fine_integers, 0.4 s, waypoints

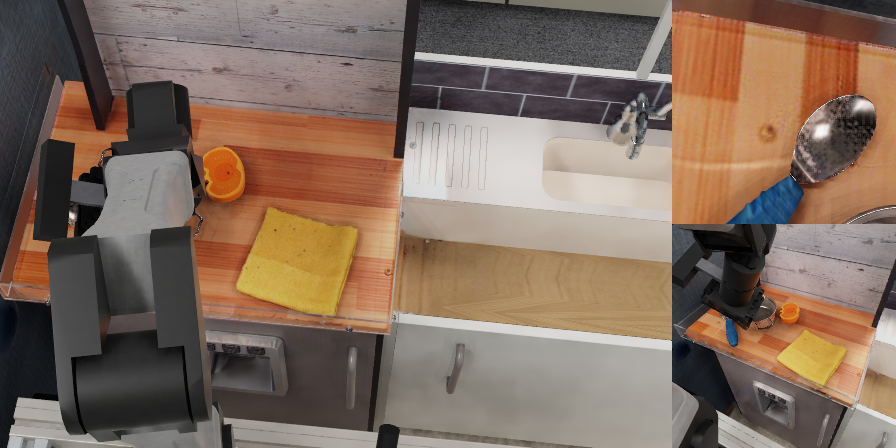R 267 101 102, 15 51 -85, 97 9 22, 18. Camera -203 -152 1128, 44 5 -90, 11 -99 0
26739,10107,10229,-18426,-21336,-7308,1849

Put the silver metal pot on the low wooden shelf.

26053,10045,11467,-18462,-21256,-7131,0
